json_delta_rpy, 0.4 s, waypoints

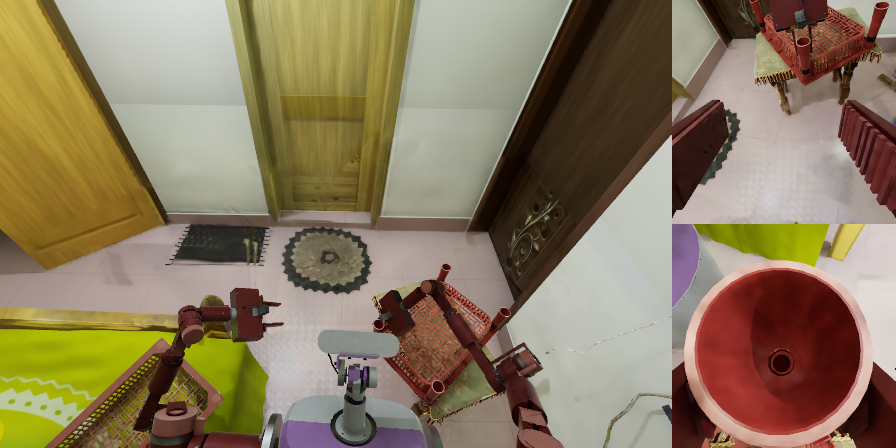R 531 -117 163, -20 55 -81, 93 37 2, 38. L 429 257 422, 35 -73 -58, -94 -29 -21, 62. Camera -83 31 1427, 69 4 -72, 7 -100 1

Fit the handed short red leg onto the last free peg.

{"right": {"position": {"x": -0.1, "y": -0.4, "z": -3.6}, "rotation": {"roll": 0.3, "pitch": -0.4, "yaw": 0.3}, "grip": 0.00}, "left": {"position": {"x": -0.5, "y": -0.1, "z": 0.6}, "rotation": {"roll": 0.1, "pitch": -0.2, "yaw": 0.0}}}
